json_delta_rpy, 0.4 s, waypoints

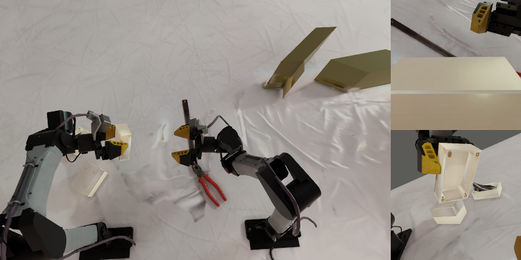R 293 27 188, 7 100 5, 92 -5 -39, 93. L 313 211 208, 24 -86 -45, -82 -43 38, 68. Camera 42 -28 886, 39 -2 -92, -6 -100 0

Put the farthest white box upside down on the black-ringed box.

{"right": {"position": {"x": -22.2, "y": -115.2, "z": -6.9}, "rotation": {"roll": -16.1, "pitch": -0.3, "yaw": -27.1}, "grip": 1.00}, "left": {"position": {"x": 37.3, "y": 117.3, "z": -31.5}, "rotation": {"roll": 28.3, "pitch": 6.4, "yaw": 13.2}, "grip": 0.50}}
